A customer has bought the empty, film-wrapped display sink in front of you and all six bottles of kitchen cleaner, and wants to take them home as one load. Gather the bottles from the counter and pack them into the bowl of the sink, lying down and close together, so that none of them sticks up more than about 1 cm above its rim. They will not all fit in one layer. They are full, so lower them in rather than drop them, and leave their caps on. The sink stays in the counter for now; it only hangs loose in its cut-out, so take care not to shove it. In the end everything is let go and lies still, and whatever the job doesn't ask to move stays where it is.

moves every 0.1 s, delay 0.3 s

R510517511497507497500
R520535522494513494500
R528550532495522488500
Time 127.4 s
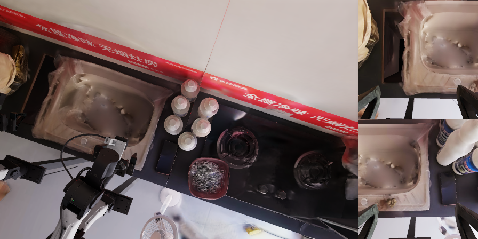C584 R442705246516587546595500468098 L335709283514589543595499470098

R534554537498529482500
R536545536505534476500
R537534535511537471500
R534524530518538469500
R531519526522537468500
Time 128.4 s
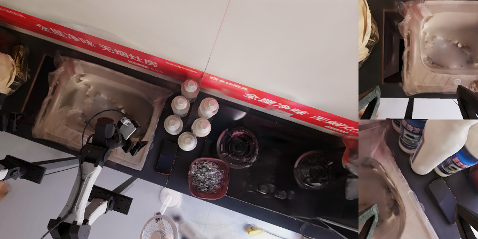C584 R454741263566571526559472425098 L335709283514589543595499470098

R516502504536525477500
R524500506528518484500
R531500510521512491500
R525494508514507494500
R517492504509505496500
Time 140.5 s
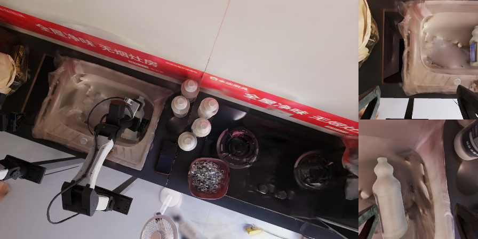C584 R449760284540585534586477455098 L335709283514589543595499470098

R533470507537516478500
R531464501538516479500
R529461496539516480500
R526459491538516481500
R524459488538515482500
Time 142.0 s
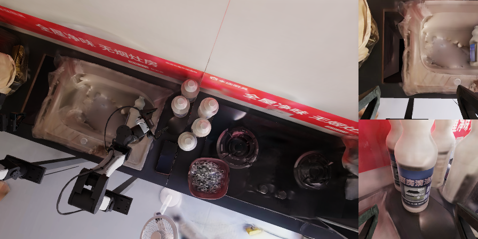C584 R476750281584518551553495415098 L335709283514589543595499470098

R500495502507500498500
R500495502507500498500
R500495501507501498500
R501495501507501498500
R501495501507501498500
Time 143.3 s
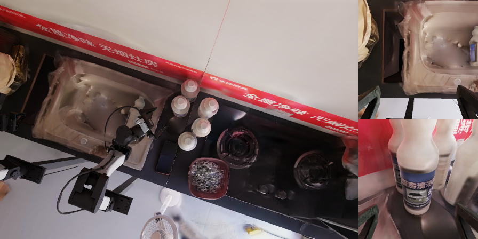C584 R476749281584516552554496416098 L335709283514589543595499470098

R500495500506501498500
R501495500506501498500
R500496500506501498500
R500496500505501498500
R500495499505501498500
R500495499505501499500
R500495499504501499500
R500496499504501499500
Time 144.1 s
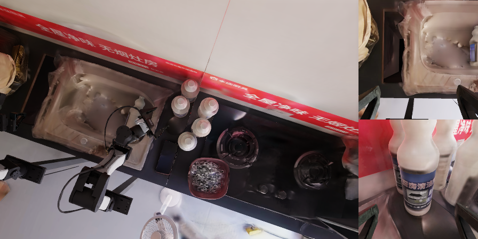C584 R476749282584515553554497416098 L335709283514589543595499470098

R500496499504501499500
R515498508506501499500
R530500516508502499500
R542506525506501499500
R547509526503501499500
R539506524503499499500
R530505522502498499500
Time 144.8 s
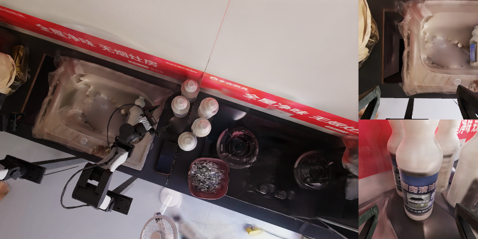C584 R483751286585514551552498415098 L335709283514589543595499470098

R521504517502498499500
R517504515
R510503509
R505502504
R502501501501499499463
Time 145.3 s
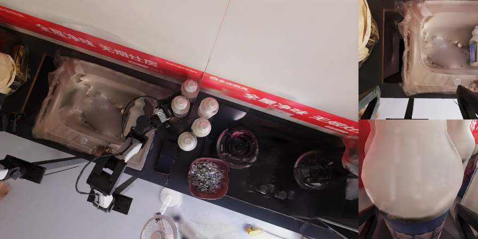C584 R496753293585513551552500414098 L335709283514589543595499470098

R501501501501499498463
R501500501502499498480
R501500501502499498485
R501500501502500498485
R501500501502500498485
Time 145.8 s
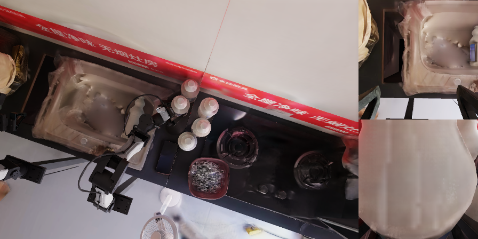C584 R498754295585514551552499414076 L335709283514589543595499470098

R499456499510500494490
R497412498517501490490
R494375494521502488490
R493340490527504484490
R482341496526504486490
R469356503522503491490
R455389514514499497490
R448420521506495502490
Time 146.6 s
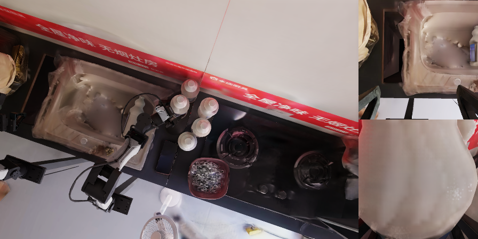C584 R496741293585516550551497414076 L335709283514589543595499470098

R444444527501491507490
R442454528499488509490
R439469530497487512490
R437480533496486513490
R432480531496486514490
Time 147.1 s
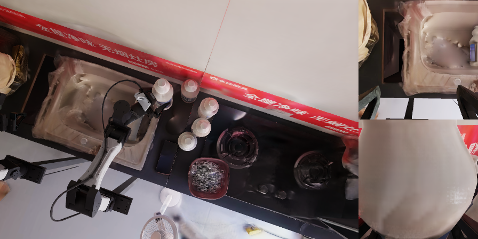C584 R475723303577529557561492421076 L335709283514589543595499470098

R428484529495485516490
R424485520494486517490
R422483515494486518490
R422481508494487518490
R421482504494488518490
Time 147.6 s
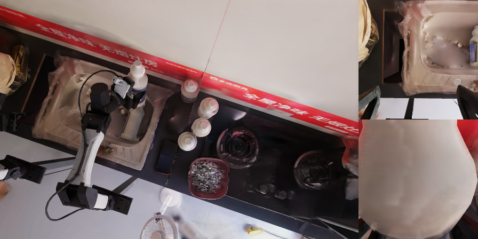C584 R445729312553560560580489441076 L335709283514589543595499470098

R421485498493489519490
R420489493492490519490
R420493488490491520490
R420496484489491520490
R423505482488492520490
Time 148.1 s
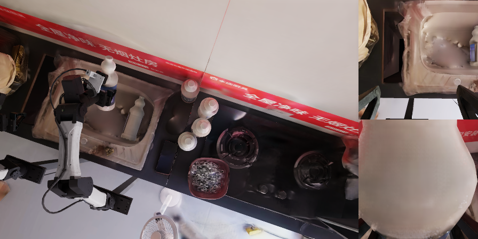C584 R412732311524583551592498461076 L335709283514589543595499470098

R426513480487493519490
R444524488490496516490
R460532498494499513490
R482526508500501509490
R496519514505502505490
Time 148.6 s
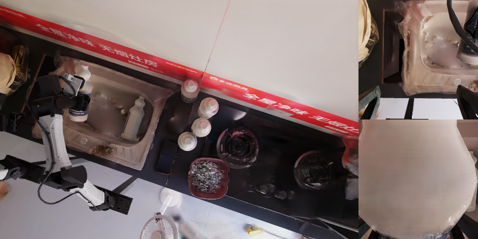C584 R385740301500595530596508472076 L335709283514589543595499470098

R500505519509502504490
R500493521511502504490
R498485521511502503490
R497483519511502503490
R496484516510501503490
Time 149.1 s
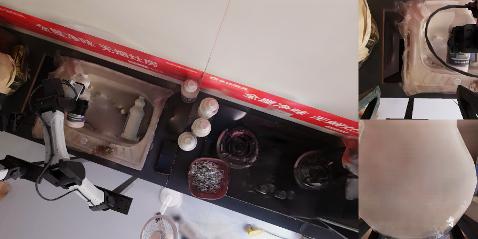C584 R379754297494598519596511473076 L335709283514589543595499470098

R496484516510501503490
R497484516509501503490
R497484515509501503490
R497484514509501503490
R497499510503502503490
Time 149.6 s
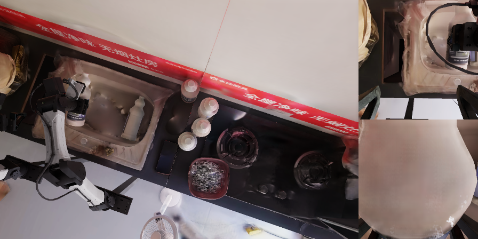C584 R379754299494598521595512473076 L335709283514589543595499470098

R497514505496503504490
R494533507494503505490
R492546511494503506490
R486543516498502507490
R482538521501502507490
R481537521500501507490
R482538520498502507490
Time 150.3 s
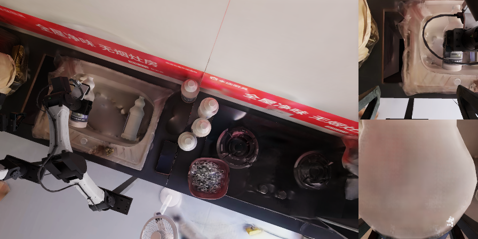C584 R378769298492599508595510470076 L335709283514589543595499470098

R482538518496502506490
R481537514495502506490
R481530511496501506490
R481524505496501506490
R482515502497501505490
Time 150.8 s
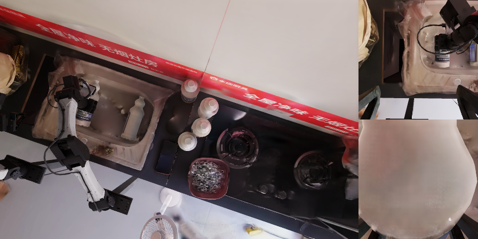C584 R374789301488599499594511468076 L335709283514589543595499470098

R482509501497501505490
R485499503499501505490
R488492503500501504490
R490488502501501503490
R491487503501501503490
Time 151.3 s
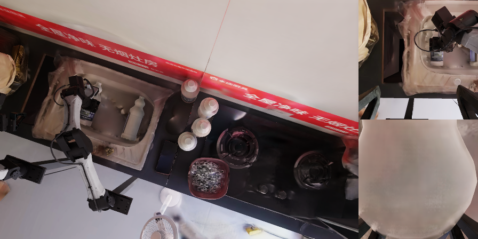C584 R371804302485599492594511467076 L335709283514589543595499470098

R492488503501501503490
R491488503501501503490
R491488503501501503490
R491488503501501503490
R492489503501501503490
R492489502501501503490
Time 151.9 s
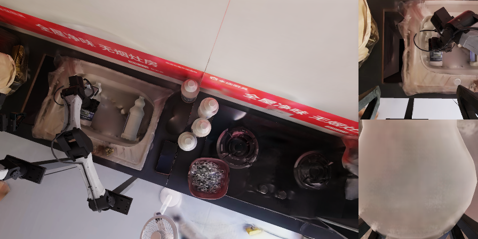C584 R370804302485598491594512467076 L335709283514589543595499470098

R492489502501501503490
R493499504502500503490
R495507506502499503490
R495507505502499503514
R495505504501499503509
R495503503501499503506
R497504502
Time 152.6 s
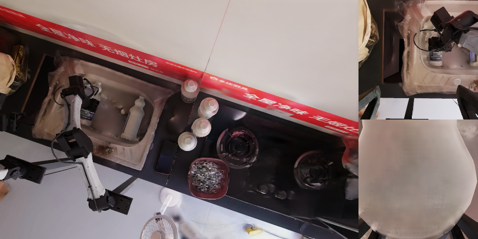C584 R370804303484598492594512467078 L335709283514589543595499470098

R498505501
R498505501
R498505501
R504485496501500498500
R511465492502500495500
R509438493505500494500
R504412502510501495500
R502400506513501496514
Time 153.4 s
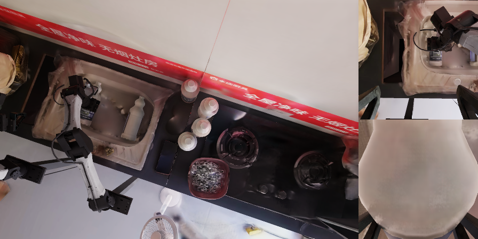C584 R370804302484598491594513467085 L335709283514589543595499470098

R501401501511501496514
R509410496509502494508
R518416491508503492500
R543439489508505487500
R564457491510507483500
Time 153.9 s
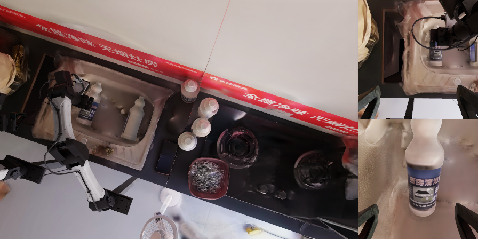C584 R371773305486599505594515470097 L335709283514589543595499470098

R579476491511509480500
R587488496514510478500
R585494498517510477500
R579494498520509477500
R577490497523509477500
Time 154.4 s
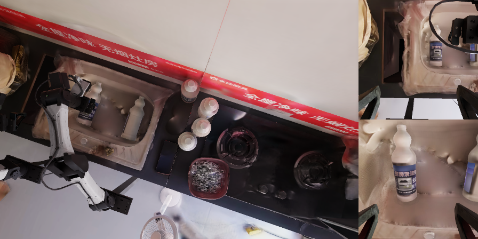C584 R388755299501599513594504465098 L335709283514589543595499470098

R578487496525510476500
R578485492527512475500
R580483488528515474500
R577481481529517473500
R575478478530518473500
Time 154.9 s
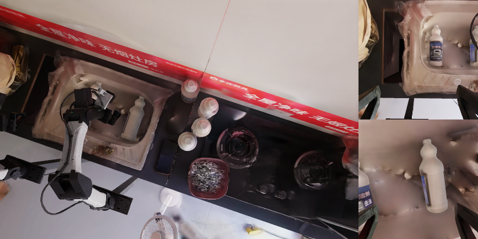C584 R417758290527593525587487453098 L335709283514589543595499470098

R570474473531519473500
R567472470531520473500
R561468465532522474500
R557466461532523475500
R552463455532523475500
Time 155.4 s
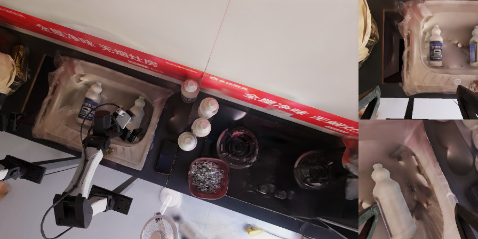C584 R447759273560571538569479431098 L335709283514589543595499470098

R549462451532524476500
R545461450531524477500
R543460452530523478500
R543469476524516483500
R544478499517509488500
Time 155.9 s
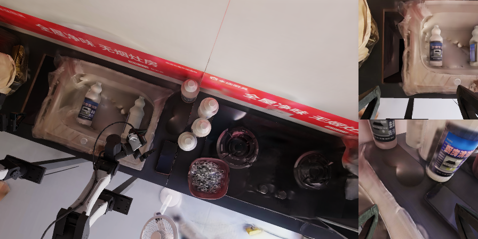C584 R464756254582546535546485412098 L335709283514589543595499470098

R530483510512503492500
R516483512510500494500
R505480509510499494500
R503483507508499495500
R502486504506500496500
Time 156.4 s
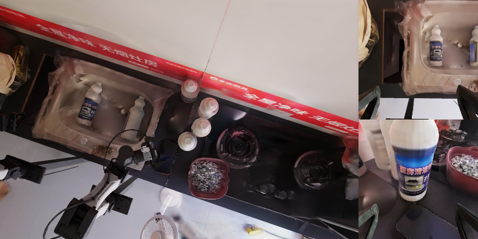C584 R480753246592530526529495404098 L335709283514589543595499470098

R502488504506500497500
R502489503505500497500
R502489503506501497500
R502489502505501497500
R502489502505501497500
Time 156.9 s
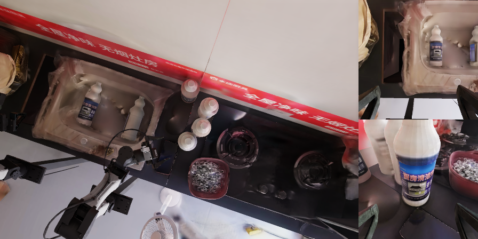C584 R480751247592528528530496405098 L335709283514589543595499470098

R502489502506501497500
R502489502506501497500
R502488502506501497500
R502489502506501497500
R502489502505501497500
R502489502505501497500
R502489502506501497500
R502488502506501497500
R502489502505501497500
R502489502505501497500
R502489502506501497500
R502488502506501497500
R502488502506501497500
R502489502506501497500
R502489502506501497500
R516489506507501497500
R529490510508501496500
R541490514509501495500
R545490516509501495500
R543487518508499494500
R541486518508498493500
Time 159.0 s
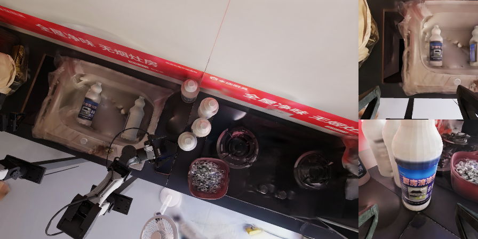C584 R485752248592528527529497404098 L335709283514589543595499470098

R533487514506498493500
R525490511505498494500
R519489510505499495500
R517489509505499495500
R513489506504500495500
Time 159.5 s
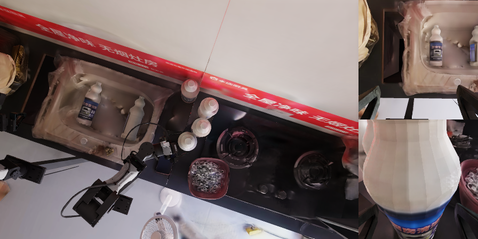C584 R502753253593524527528500404098 L335709283514589543595499470098

R508491502504500496500
R504491501504500496463
R503491501504500496463
R503491501504500496480
R502491502504500496485
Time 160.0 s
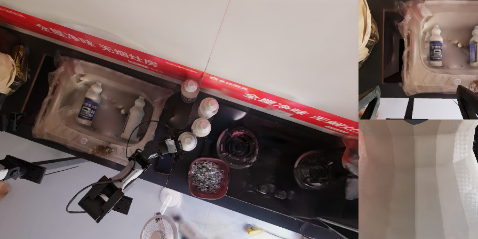C584 R506753255593523528529500404081 L335709283514589543595499470098

R502491502504500496485
R502491502504500496485
R500455500509501492490
R498419498514503488490
R495388496516504485490
R495358494520505480490
R486365506518503483490
R476388515513500489490
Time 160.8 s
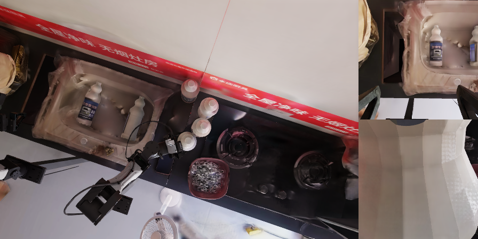C584 R504750253592528527529498404076 L335709283514589543595499470098

R464422529505493498490
R458449538498488505490
R457471546493486510490
R457480551491485512490
R451477553493483513490
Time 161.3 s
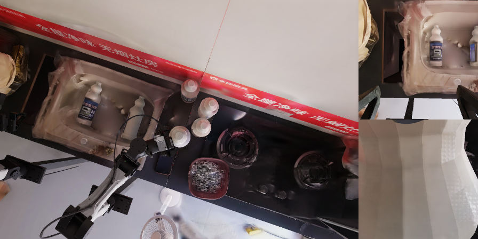C584 R496724261591524534535498406076 L335709283514589543595499470098

R446477553493482514490
R437478546493482516490
R433477543493482517490
R429480536493483518490
R426484530492483519490
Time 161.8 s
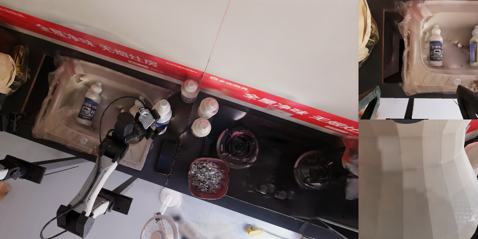C584 R474728281570555545561486422076 L335709283514589543595499470098

R422487522491484519490
R420489517490485520490
R418489511490486520490
R417490507490487520490
R416492501489488520490
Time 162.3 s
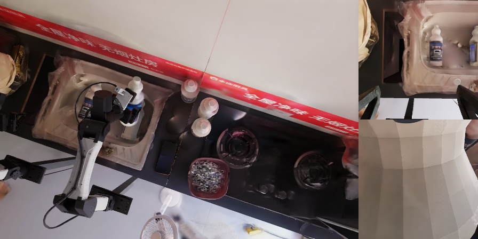C584 R443730295538581545584491446076 L335709283514589543595499470098

R415495497488488520490
R419505493487490520490
R423514490486491519490
R443526493488495515490
R462534498492498511490
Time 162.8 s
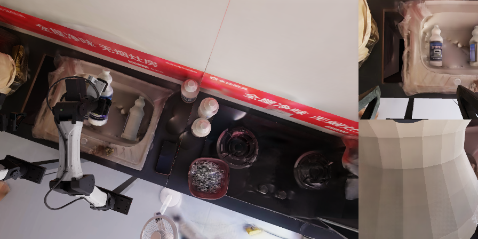C584 R409733298506595531594504466076 L335709283514589543595499470098

R484526502498500507490
R498518505502502504490
R502503508505502503490
R502493511507502502490
R500488509507502502490
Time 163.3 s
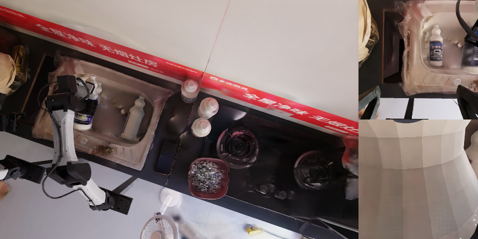C584 R390749295490599512596512474076 L335709283514589543595499470098

R499487506506501502490
R499488504505501502490
R499488503504501502490
R499487502504501502490
R499487503504501502490
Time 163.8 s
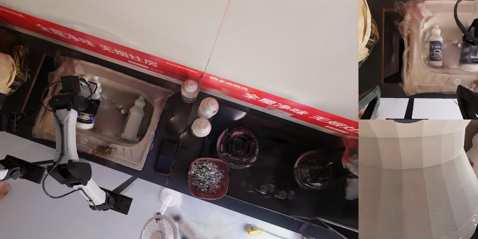C584 R391752296490599513595513473076 L335709283514589543595499470098

R495498499498502502490
R490510495492503502490
R489528496489503503490
R489539498488503504490
R492541498490502505490
R494539499493501505490
R495532504496501505490
R495530506497501505490
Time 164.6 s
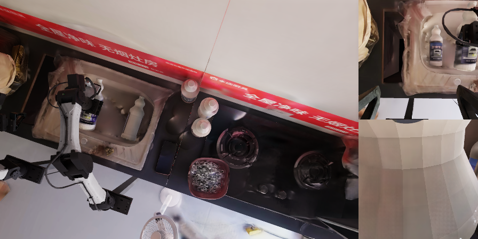C584 R390765296489599500595511470076 L335709283514589543595499470098

R497533508496501506490
R498534509495501506490
R498534507494500506490
R497532505494500505490
R494524500495500505490
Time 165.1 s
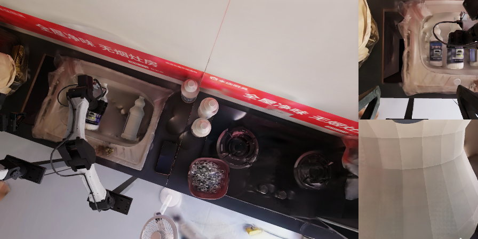C584 R389784296485599491594511469076 L335709283514589543595499470098

R491517497495500505490
R490509496496500505490
R489505498496500505490
R490498499498500505490
R490492499498500505490
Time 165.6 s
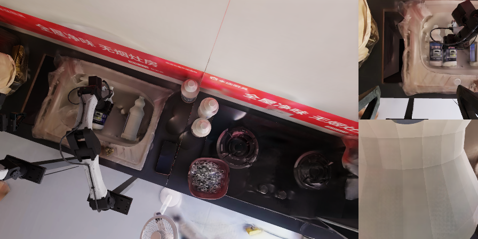C584 R390802297483597483594510467076 L335709283514589543595499470098

R490488498499500505490
R490488498499500505490
R490488498499500505490
R490488498499500505490
R490488498499500505490
R490488498499500505490
R491489498499499504490
R493490499
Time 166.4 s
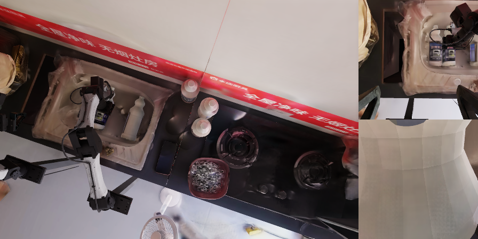C584 R390805297483597481594510467076 L335709283514589543595499470098

R494490500
R495491500
R495492500
R495492500
R495492500
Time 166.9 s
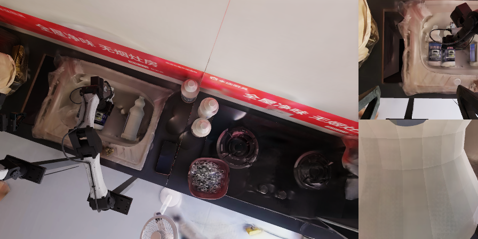C584 R389804297480596480593512466076 L335709283514589543595499470098

R497498503501499500490
R499503506503498499490
R501507507503497498490
R503512508504497496490
R503511508504497497514
R502509507503498497509
R502508507503498497506
R498509506503498498500
R498511505503498498500
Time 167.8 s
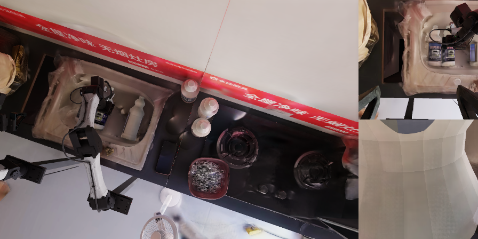C584 R389805297481596480594511467082 L335709283514589543595499470098

R498512504502498498500
R498512504502499498500
R501491504506500497500
R503470504511500495500
R504445503515500494500
R505424506518501492500
R508416505518502490514
